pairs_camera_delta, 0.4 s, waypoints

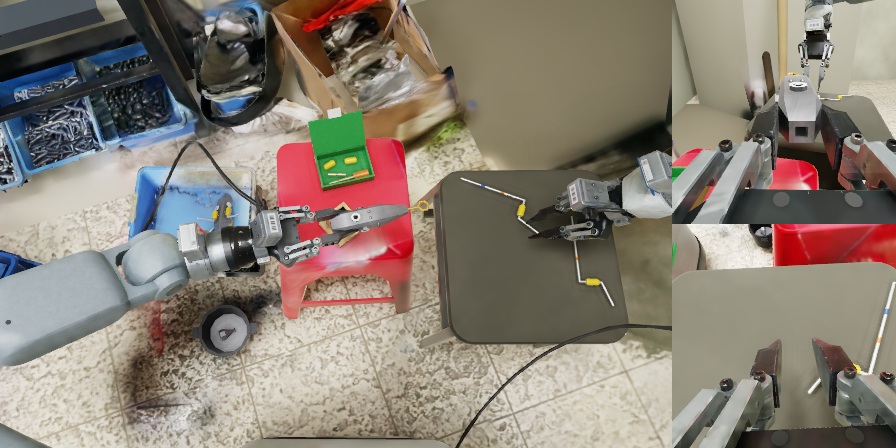R 331 8 828, -59 29 75, -4 -94 33, 25. L 20 -2 758, 97 -22 6, 23 92 -31, 29. Camera 1285, -1 -31 -95

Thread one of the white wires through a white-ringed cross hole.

R: position x=+44 y=+23 z=-8 rotation rx=+0.2 ry=+5.4 rz=-0.5 grip=+1 | L: position x=+0 y=+0 z=+0 rotation rx=+0.0 ry=+0.1 rz=+0.1 grip=-29
